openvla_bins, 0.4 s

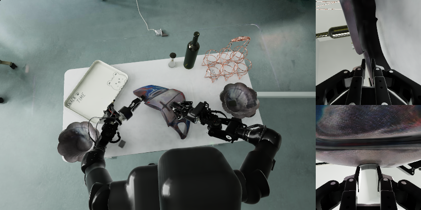R 90 2 1110, -73 -39 56, -64 67 -37, 27. L -91 -40 1161, 66 -64 40, -22 35 91, 14. Camera 1166, -1 -31 -95

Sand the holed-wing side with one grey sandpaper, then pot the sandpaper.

136 122 133 125 128 139 0 128 128 128 128 129 128 0
